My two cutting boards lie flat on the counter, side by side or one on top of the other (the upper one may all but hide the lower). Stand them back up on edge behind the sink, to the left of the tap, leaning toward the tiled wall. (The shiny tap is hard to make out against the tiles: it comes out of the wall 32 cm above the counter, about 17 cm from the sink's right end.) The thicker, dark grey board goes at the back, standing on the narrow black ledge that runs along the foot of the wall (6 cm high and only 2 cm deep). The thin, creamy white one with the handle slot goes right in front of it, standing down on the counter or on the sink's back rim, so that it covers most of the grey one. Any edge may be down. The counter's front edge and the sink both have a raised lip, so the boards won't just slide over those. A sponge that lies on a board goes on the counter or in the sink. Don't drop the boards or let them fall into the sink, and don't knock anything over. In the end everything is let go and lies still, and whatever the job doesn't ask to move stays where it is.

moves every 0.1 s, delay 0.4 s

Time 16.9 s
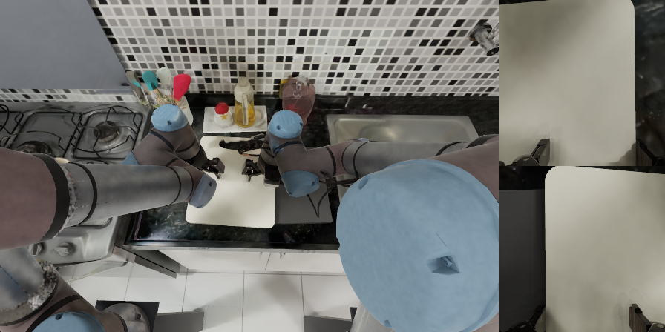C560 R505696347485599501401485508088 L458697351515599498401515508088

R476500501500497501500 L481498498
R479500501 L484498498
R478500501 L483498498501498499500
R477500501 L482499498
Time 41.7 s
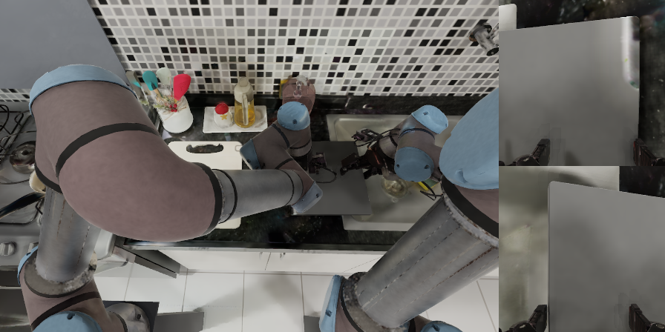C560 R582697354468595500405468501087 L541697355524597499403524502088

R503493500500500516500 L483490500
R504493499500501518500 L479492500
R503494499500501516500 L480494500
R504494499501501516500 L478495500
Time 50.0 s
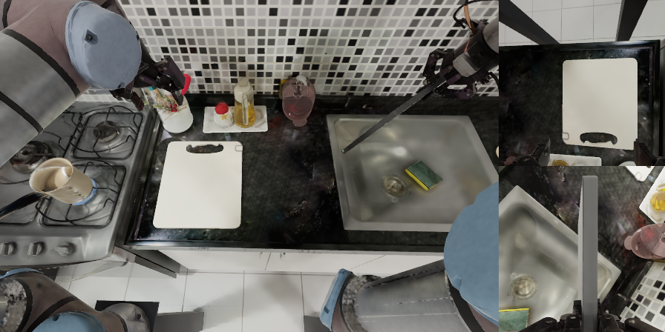C560 R607621376484596522446473580015 L449608351518598500402518501088

R501512577503532500490
R499512568503528501490
R497511557503523501490
R497509542502517501490
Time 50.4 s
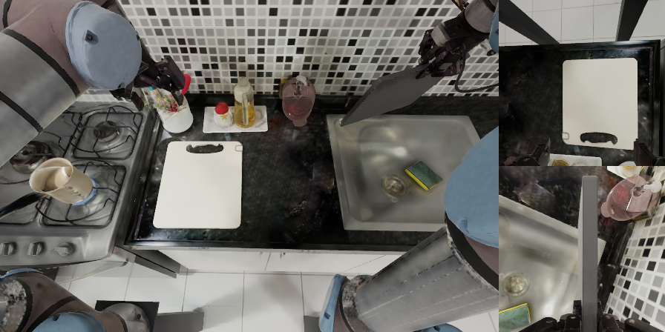C560 R610622396492597524471474592015 L449608351519598500402519501088

R497507527501511500490
R498505516501507500490
R499503508500504500490
R499502504
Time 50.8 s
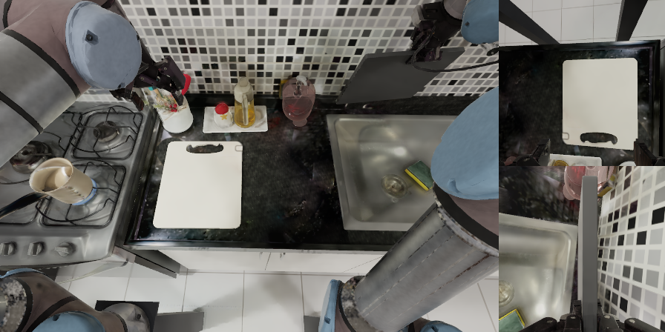C560 R610625413498596528494472596015 L449608351518598500402518501088

R499502502
R499501501
hold
hold
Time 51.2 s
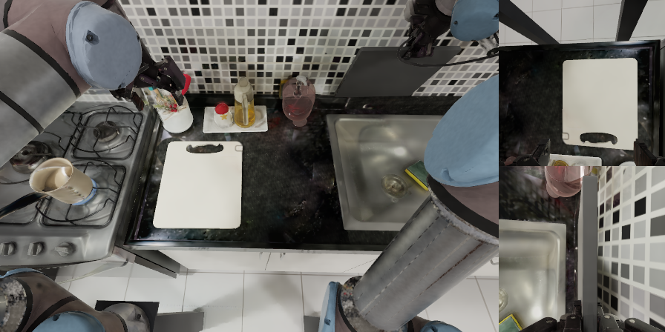C560 R610626418500596529501471596015 L449608351518598499402518501088

hold
hold
hold
R500501501
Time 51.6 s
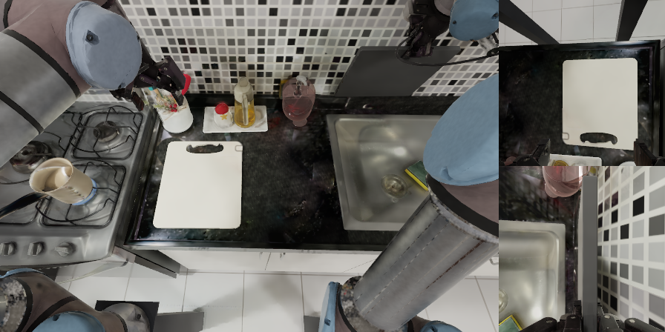C560 R610626419500596529502471596015 L449608351518598499402518501088

R500502501
R500503502
R500503502
R500503502
R500503502
R500503502
R501504502
R501504502
R501504502
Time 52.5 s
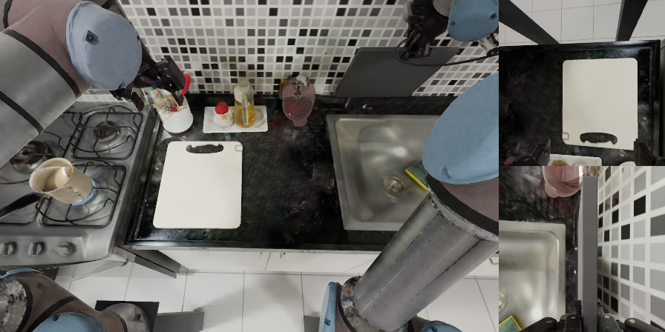C560 R609627419500596528502472596015 L449608351518598499402518501088

R500504502
R500504502
R500504502
R500504502
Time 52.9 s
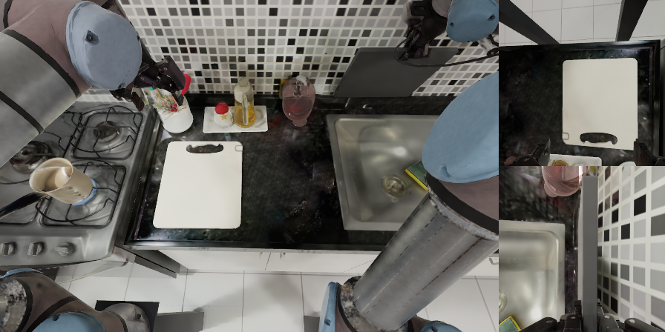C560 R610628419500596529502471596015 L449608351518598499402518501088

R500504502
R500504502
R500504502
R500504502
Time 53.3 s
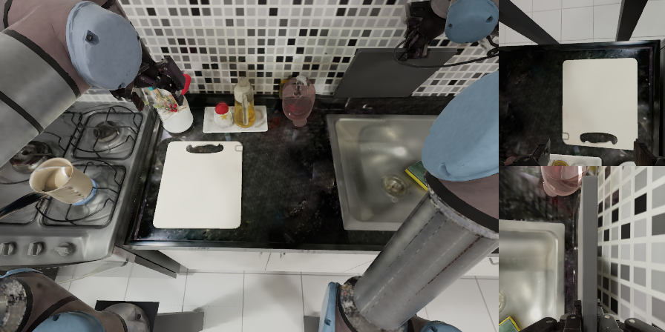C560 R610628420500596529502471596015 L449608351518598499402518501088

R500503501
R500503501
R500503501
R500503501
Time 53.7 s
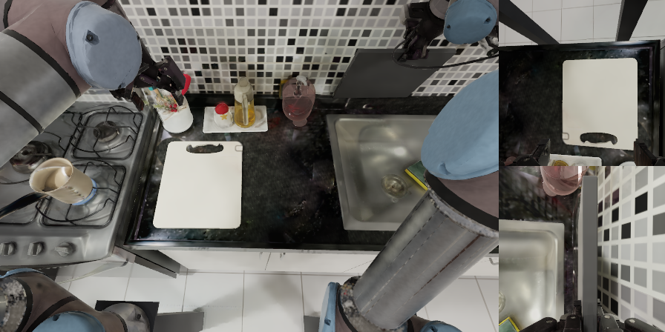C560 R610629420500596529502471596015 L449608351518598499402518501088

R500504501
R500504500
R500504500
R500504500
R500504500
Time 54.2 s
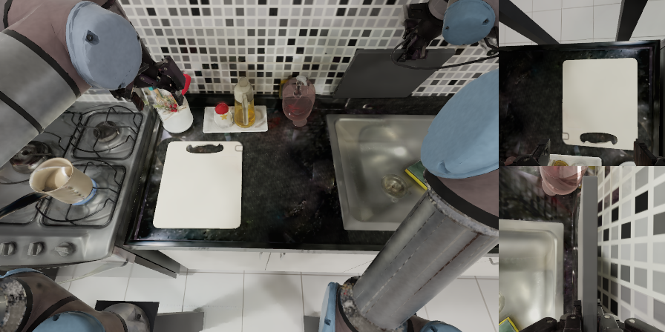C560 R610630421500596529502471596015 L449608351518598499402518501088

R500503500
R500504501
R500504501
R500504501
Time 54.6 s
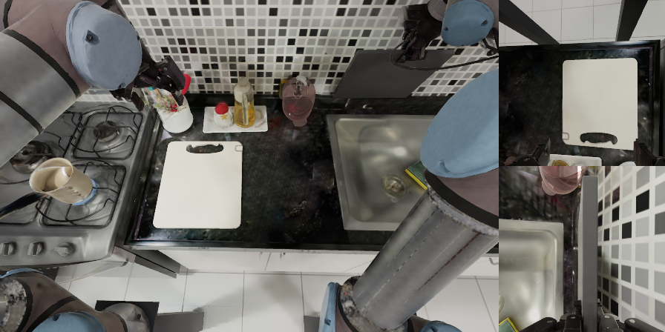C560 R610631421500596529502471596015 L449608351518598499402518501088

R500504500
R500504500
R500504500
R500504501
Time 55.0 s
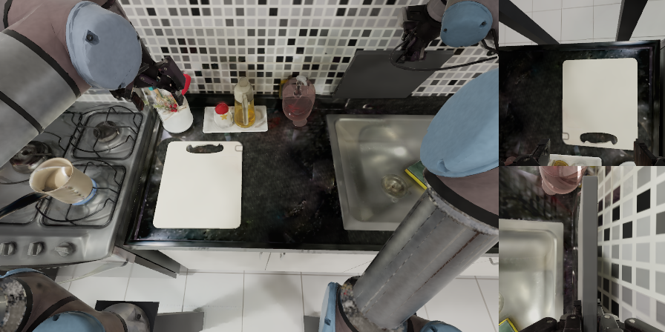C560 R610631421500596529502471596015 L449608351518598499402518501088

R500504501
R500504500
R500505500
R500505500
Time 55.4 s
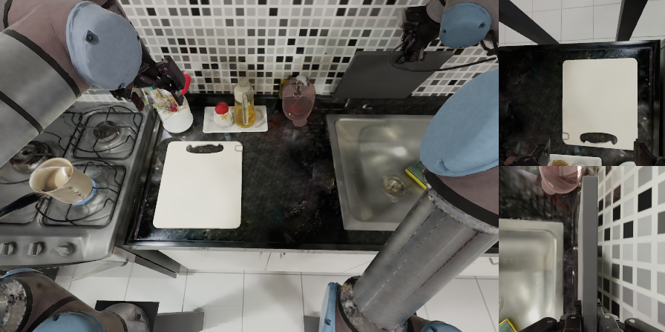C560 R610632421500596529502471596015 L449608351518598499402518501088

R500506500
R500507500
R500500500
hold
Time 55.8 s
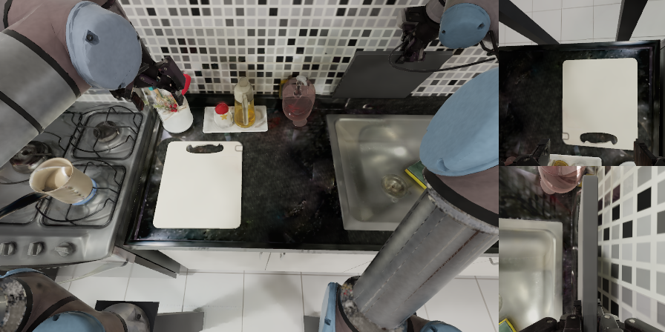C560 R610632422500596529502471596015 L449608351518598499402518501088

R500499499
hold
hold
R500498499
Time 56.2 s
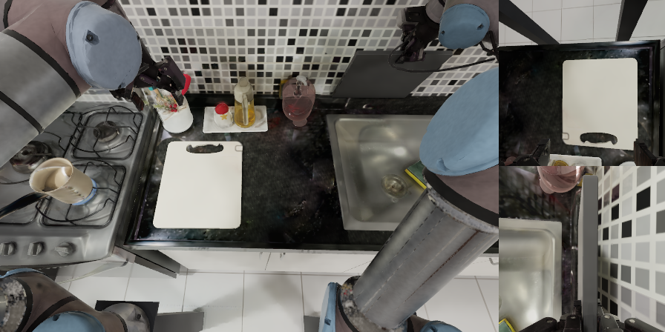C560 R610632422500596529502471596015 L449608351518598499402518501088

R500497498
R500498498
R500498498
R500499498501500500521
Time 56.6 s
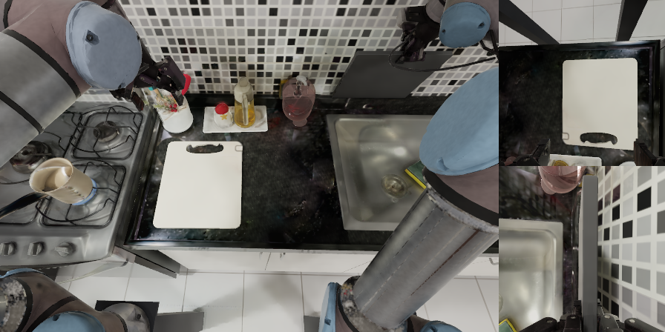C560 R610632422500596529502471596015 L449608351518598499402518501088

R500500498501500500521
R500498502508500500521
R500494505514500500521
R500493508520500499512
R500492509524500499500
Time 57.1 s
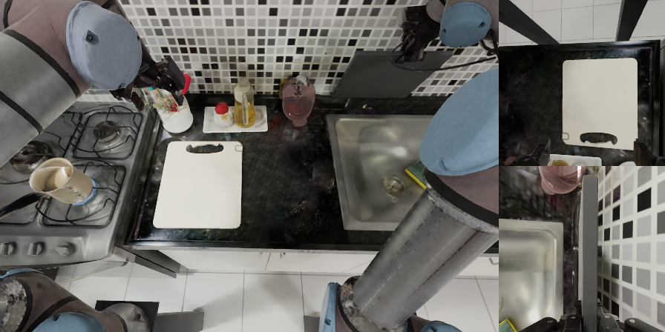C560 R610632421500596529502471596015 L449608351518598499402518501088

R501492511526500499500
R501492513527500500500
R501492514528500500500
R500492516528500500500
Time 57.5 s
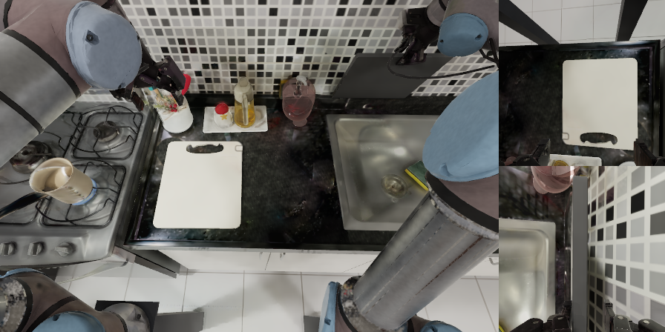C560 R610631423500593538502462593036 L449608351518598499402518501088

R500492516528500500500
R500492516528500499500
R500493516528500499500
R500495515528500499500
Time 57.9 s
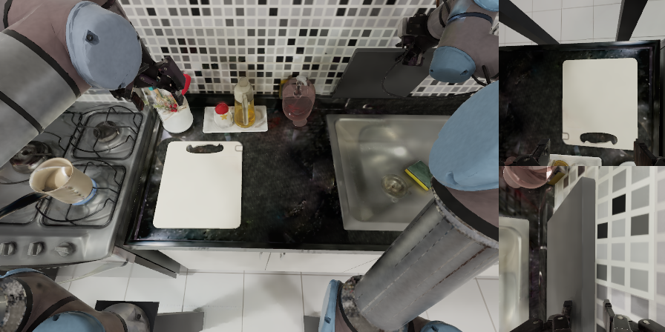C560 R610629426501582557501443582036 L449608351518598499402518501088

R500495513528500500500
R500495512528500500500
R500496509528500500500
R500496508528500500500
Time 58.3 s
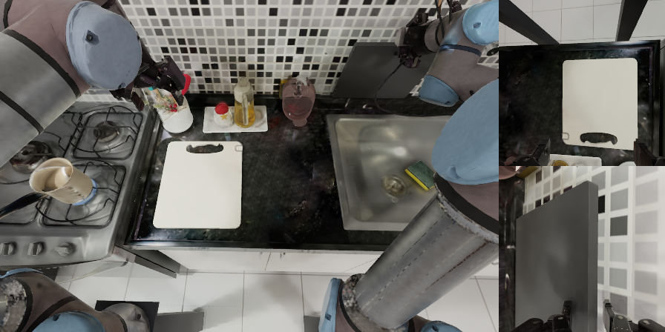C560 R610626431501566575501425566036 L449608351518598499402518501088

R500497505528500500500
R500497503528500500500
R499496498521500500500
R499495494514500500500
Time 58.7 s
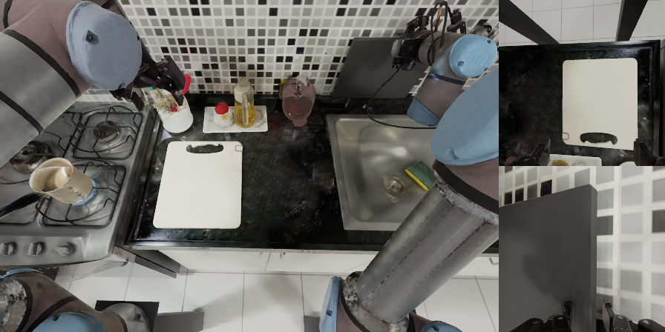C560 R610625434501546589501411546036 L449608351518598499402518501088

R499491485508500500500
R500486478504500500500
R497477470496494499511
R495467465490489497510
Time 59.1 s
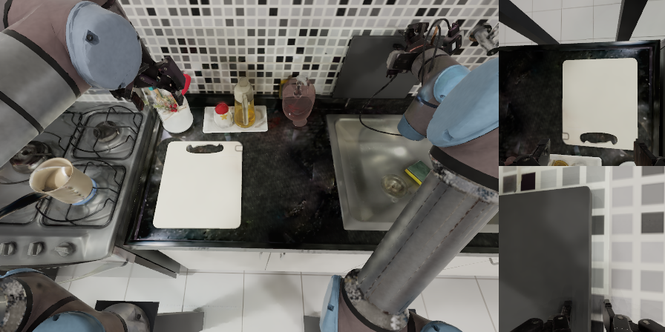C560 R610623435502526597501403526036 L449608351518598499402518501088

R492462461484484496521
R491459458480481495520
R489457457478479495521
R489456455478479495520
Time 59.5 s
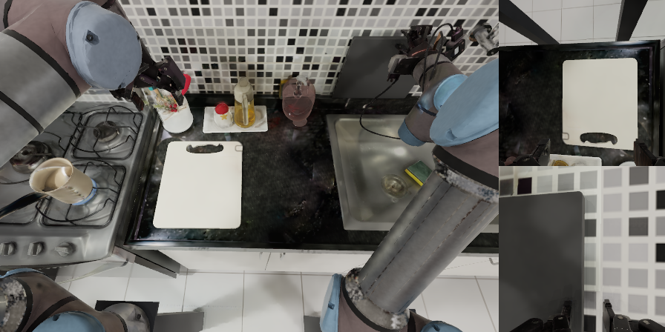C560 R610620431500522598500402522036 L449608351518598499402518501088

R488456455478478496521
R488454455478478496520
R488454455478478496522
R488453454477478496520
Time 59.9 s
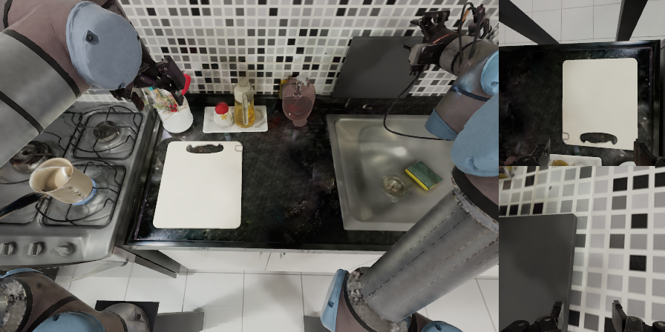C560 R608610422488537592492407536056 L449608351518598499402518501088

R491464464483483497512
R493475474488488498510
R495485484494493499500
R497493491497497499500
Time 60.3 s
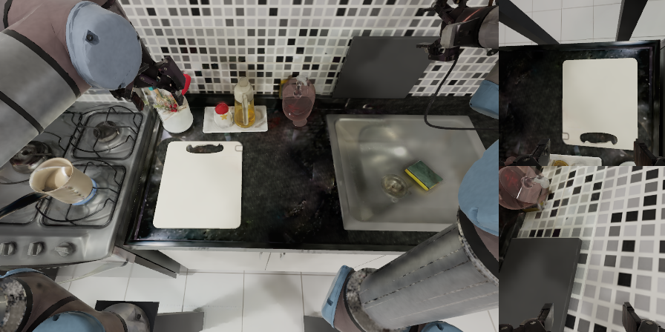C560 R605600412474554580481416551076 L449608351518598499402518501088

R499496496
R500498498
hold
hold
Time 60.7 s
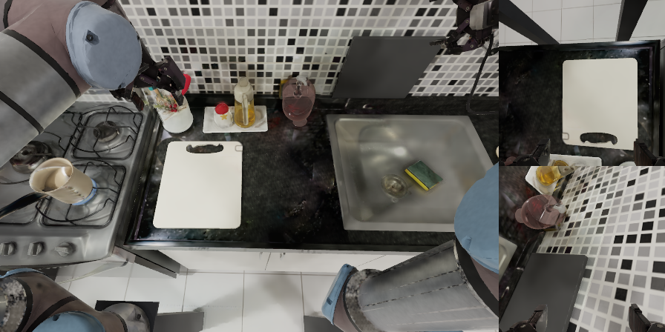C560 R604593405466564570473423557087 L449608351518598499402518501088

hold
hold
hold
L500505502
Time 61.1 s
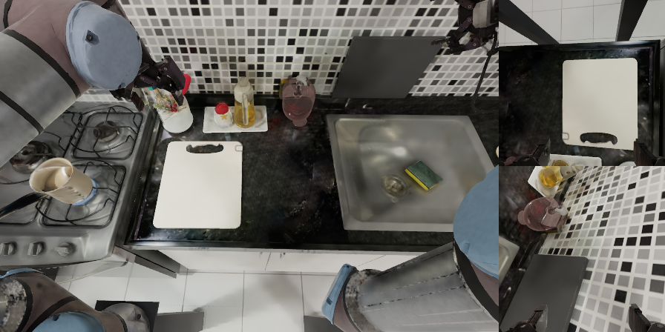C560 R603592404466564569472423558087 L449608351518598499402518501088

L500519508
L498540516500500501500
L495567524
L491592529
L485614529
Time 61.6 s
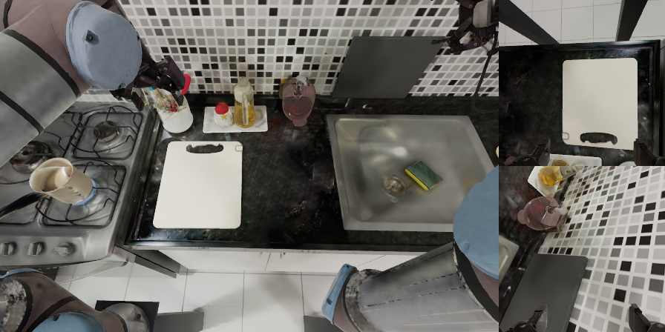C560 R604592404467564569472423558087 L449608351519598500402519501088

L478631525
L480605516
L474612508500500501500
L469615499
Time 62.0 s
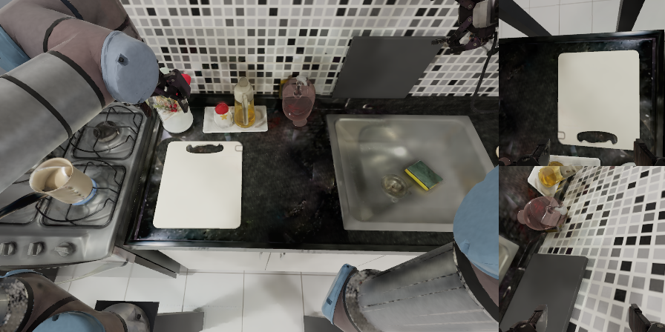C560 R604592404467564569472423558087 L448622356518598500402518501088

L463622490
L469597489
L466594481500499501500
L466587475
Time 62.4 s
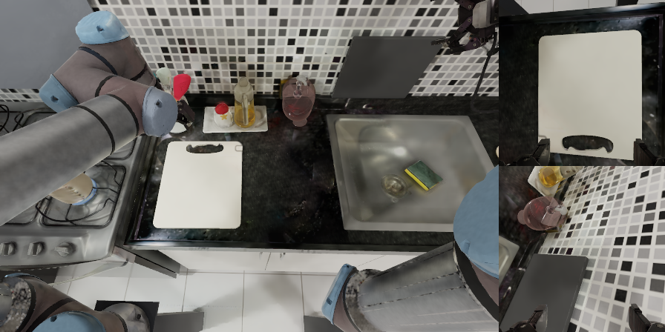C560 R604592404466564569472423558087 L443650361518598500402518501088

L466582471
L469571470
L475554474
L483535481
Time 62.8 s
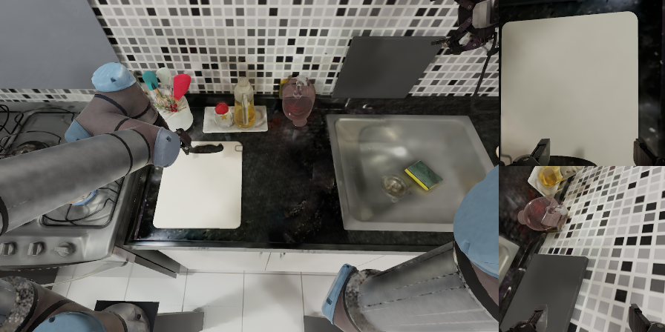C560 R604592404466564569472423558087 L436675359517599500401517501088

L489521488
L494511493
L497506497
L498503498
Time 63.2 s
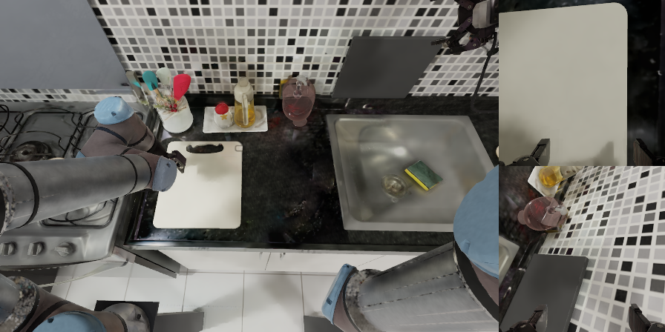C560 R604592404466564569472423558087 L429692352517599500401517501088

L499502499
hold
hold
hold
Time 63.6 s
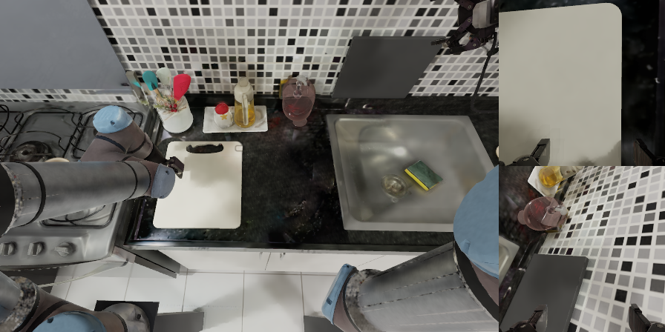C560 R604592404466564569472423558087 L427696350516599500401516501088

R494505501499498500500
R476520505497495499500
R448542510494490497500
R414569513490483494500
R379597510486476490500
R396583507488480491500
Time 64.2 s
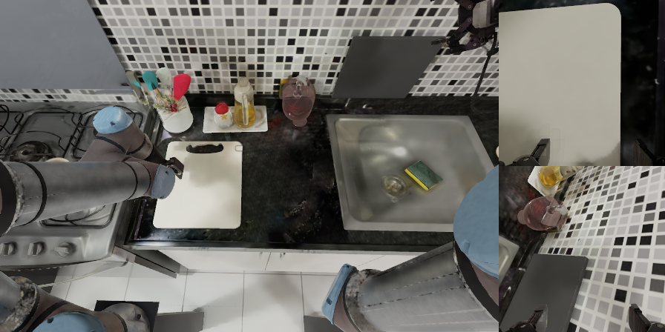C560 R603592404466564569472423558087 L426696350516599500401516501088

R372600497486475488500
R404575494490481491500
R377595481488475488500
R405574482491481491500
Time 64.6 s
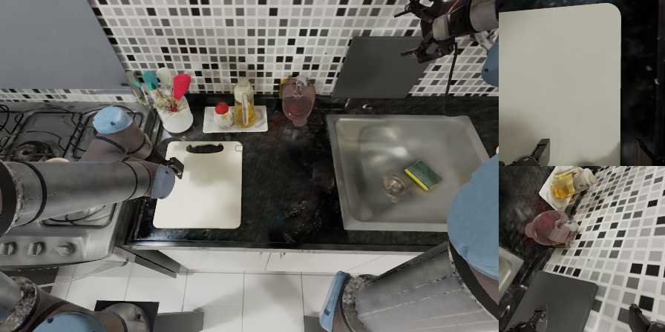C560 R586606407461570560461429559087 L426696350516599500401516501088

R376596466489474487500
R404575470491480489500
R378596450489472485500
R407574458492478488500
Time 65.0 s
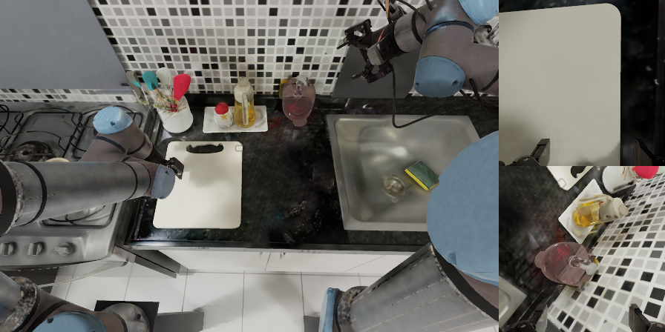C560 R559626406458579545445439557087 L426697350516599500401516501088

R386593436491472484500
R414571448493478488500
R398587426492472484500
R424566441494479488500
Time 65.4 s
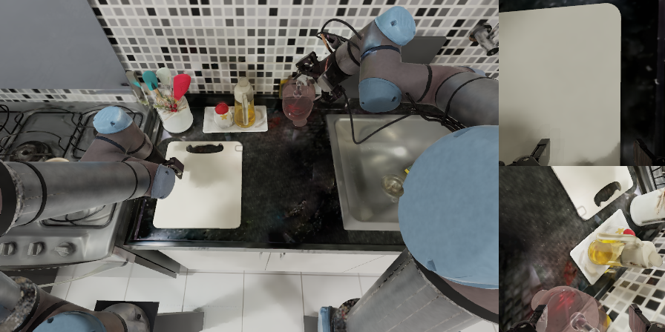C560 R533646399459586530429449549087 L426696350516599500401516501088

R414578422494474484500
R437559439495480488500
R432567424495476486500
R434568418496475485500
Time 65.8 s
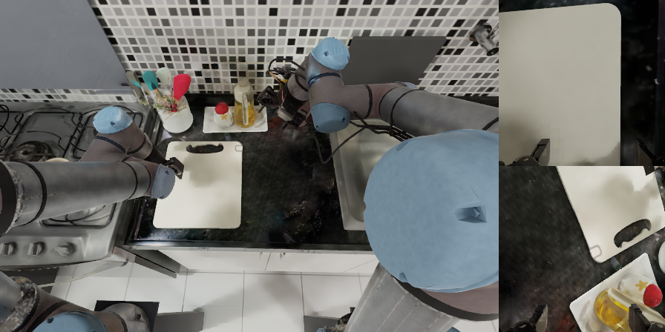C560 R509665385465592517415461536087 L426696350516599500401516501088

R449555433497480488500
R455550435497481489500
R468538449498485491500
R479527464498490494500
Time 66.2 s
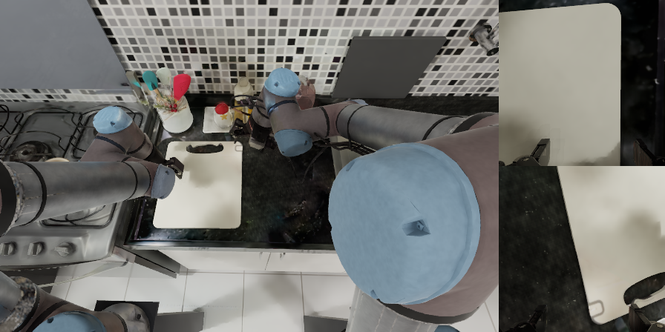C560 R491681369473596507406472520087 L426696350516599500401516501088

R487518477499493496500
R494511487499496498500
R497506492
R499504495
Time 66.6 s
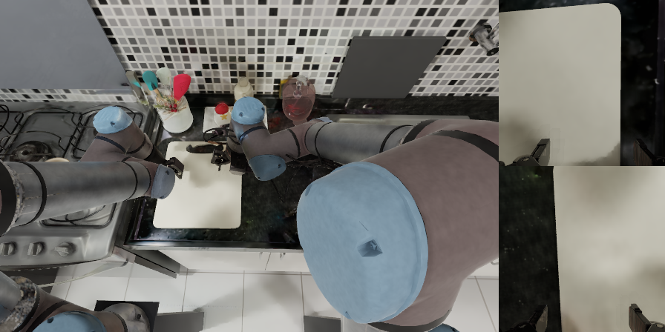C560 R480693354482598501402482505087 L426696350516599500401516501088

R500503497
R500502498
R500501499
hold
